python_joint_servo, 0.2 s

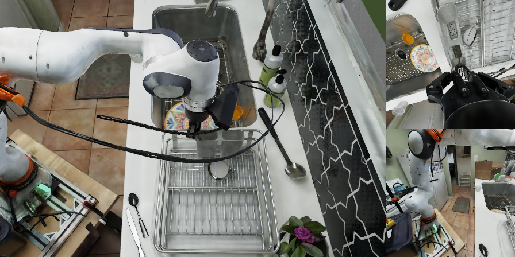R joints -46 16 -8 -90 1 104 -160, 509 384 152, -2 -5 -100, 29 -96 4, 25. Camera 752 -11 965, -27 43 -86, 84 54 0
arm.servo_j([-0.800, 0.283, -0.137, -1.566, 0.024, 1.809, -2.797])
arm.gripper.move(0.025)

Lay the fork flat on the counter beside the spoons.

arm.servo_j([-0.793, 0.224, -0.132, -1.541, 0.015, 1.734, -2.784])
arm.gripper.move(0.000)
